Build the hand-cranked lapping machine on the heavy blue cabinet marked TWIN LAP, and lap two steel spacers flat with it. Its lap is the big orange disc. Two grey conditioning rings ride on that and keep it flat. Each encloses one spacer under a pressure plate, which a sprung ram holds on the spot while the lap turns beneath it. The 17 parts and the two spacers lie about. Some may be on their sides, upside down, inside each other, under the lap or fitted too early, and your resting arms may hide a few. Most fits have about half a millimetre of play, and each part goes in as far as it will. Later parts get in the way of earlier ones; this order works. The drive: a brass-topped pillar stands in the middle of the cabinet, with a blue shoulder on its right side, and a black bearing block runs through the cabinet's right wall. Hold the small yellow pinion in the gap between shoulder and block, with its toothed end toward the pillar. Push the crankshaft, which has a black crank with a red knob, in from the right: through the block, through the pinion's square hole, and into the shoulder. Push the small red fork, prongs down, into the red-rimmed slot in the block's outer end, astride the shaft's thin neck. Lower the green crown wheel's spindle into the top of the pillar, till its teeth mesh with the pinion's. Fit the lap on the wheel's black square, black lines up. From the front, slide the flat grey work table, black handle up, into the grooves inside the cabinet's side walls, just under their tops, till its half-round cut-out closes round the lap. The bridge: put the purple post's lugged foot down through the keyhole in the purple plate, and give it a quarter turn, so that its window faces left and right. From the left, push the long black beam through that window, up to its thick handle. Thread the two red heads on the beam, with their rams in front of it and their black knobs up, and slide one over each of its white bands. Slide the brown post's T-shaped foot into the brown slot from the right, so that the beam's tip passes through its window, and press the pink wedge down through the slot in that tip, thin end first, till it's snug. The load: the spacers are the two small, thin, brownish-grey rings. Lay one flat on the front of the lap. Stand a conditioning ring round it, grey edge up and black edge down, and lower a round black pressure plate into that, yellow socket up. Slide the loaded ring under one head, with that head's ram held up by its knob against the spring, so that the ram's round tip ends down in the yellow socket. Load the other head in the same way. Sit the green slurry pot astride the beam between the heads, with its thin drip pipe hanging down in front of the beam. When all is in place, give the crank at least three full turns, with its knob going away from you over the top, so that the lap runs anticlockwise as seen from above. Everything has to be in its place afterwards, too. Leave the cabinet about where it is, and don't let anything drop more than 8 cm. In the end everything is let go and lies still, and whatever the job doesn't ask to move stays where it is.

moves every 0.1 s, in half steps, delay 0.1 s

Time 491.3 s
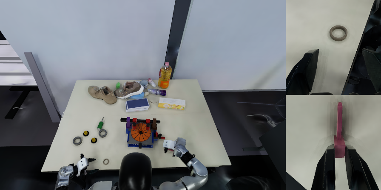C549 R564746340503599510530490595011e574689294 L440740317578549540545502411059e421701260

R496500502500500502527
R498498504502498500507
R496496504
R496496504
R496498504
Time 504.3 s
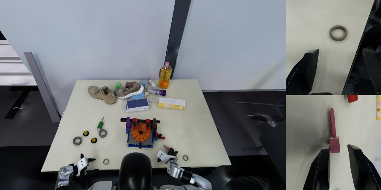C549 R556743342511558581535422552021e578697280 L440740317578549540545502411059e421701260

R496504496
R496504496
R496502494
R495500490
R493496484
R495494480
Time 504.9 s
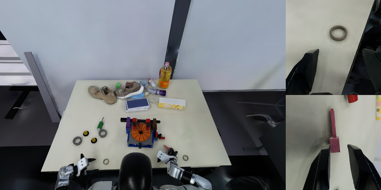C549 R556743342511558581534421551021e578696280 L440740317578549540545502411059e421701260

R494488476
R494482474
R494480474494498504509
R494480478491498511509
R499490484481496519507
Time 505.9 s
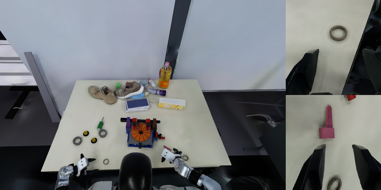C549 R557738337493573568545442567035e580680275 L440740317578549540545502411059e421701260

R504510502467492536500
R506506504469492536500
R510506503468492534505
R510506501468492534505
R512506503468492534505
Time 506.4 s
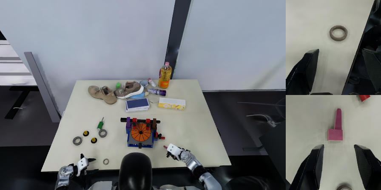C549 R557739337468582547552474581040e580680276 L440740317578549540545502411059e421701260

R514508501468492532500
R516510499476494524500
R516510495481496515500
R512508495488500507500
R506506498494500502500
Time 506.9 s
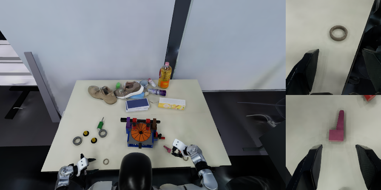C549 R558739338449581531551499586043e580685280 L440740317578549540545502411059e421701260

R504506496
R504506498
R504504498
R504506498
R502504498
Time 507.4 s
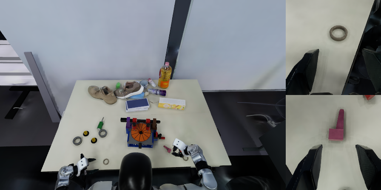C549 R559739338448580529551502586044e579686281 L440740317578549540545502411059e421701260

R504504498
R504504498
R504504498
R502504498
R502506498
R504504498
R500510500496504494500
R496514500495506490500
R490526503491508487500
R484534503491510487500
R484538505491508489500
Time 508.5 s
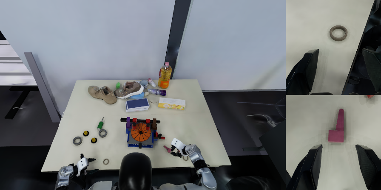C549 R558741339452583529553501585044e579686282 L440740317578549540545502411059e421701260

R490538503493506492500
R494530502496502494500
R498522502
R502514502
R502508500
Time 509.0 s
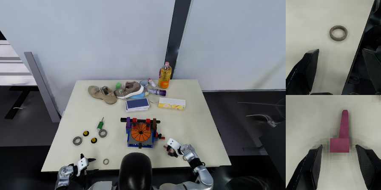C549 R554747340457586527556502583044e578690285 L440740317578549540545502411059e421701260

R504506500500500498460
R504506500500500498460
R502506498500500498470
R502506498500500498478
R502506498500500500478
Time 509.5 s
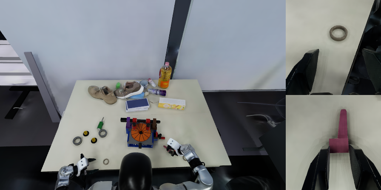C549 R554747341457586528556501583023e578690286 L440740317578549540545502411059e421701260

R502506496498500500478
R502506496
R502506496
R502500498
R502494498
R502482498
R502468498
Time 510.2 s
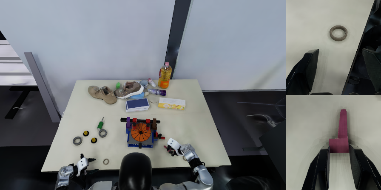C549 R555746341458586527556501583023e578689286 L440740317578549540545502411059e421701260

R498460498
R498460498
R496470498
R498478500
R498488500
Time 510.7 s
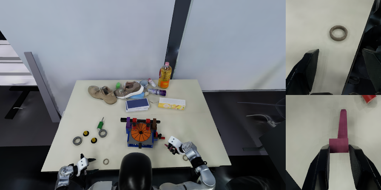C549 R555739340458587527556501583023e578685285 L440740317578549540545502411059e421701260

R498494500
hold
hold
hold
hold
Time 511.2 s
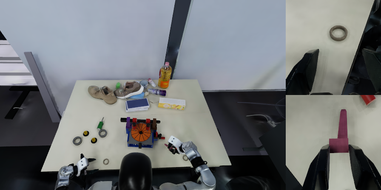C549 R555738340458587527556501583023e579684284 L440740317578549540545502411059e421701260

R510492497502496496490
R520488493504494494490
R537474483507486487490
R548466476511480481490
R558458472512472475490
R562452471516468473490
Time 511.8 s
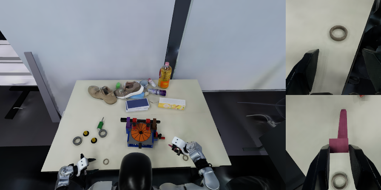C549 R562732337463588528550494587023e579679280 L440740317578549540545502411059e421701260

R556450476516466471490
R551452480516466471490
R535456489514466471490
R534458494514466469490
R522462500514468469490
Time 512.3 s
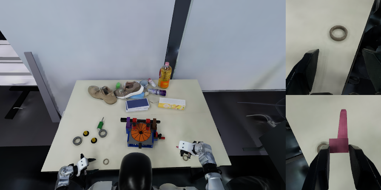C549 R572721333474591531523475594023e578669273 L440740317578549540545502411059e421701260

R514464505516468469490
R505466512516468469490
R499468516516468469490
R495468518516468469490
R493468519514468467490
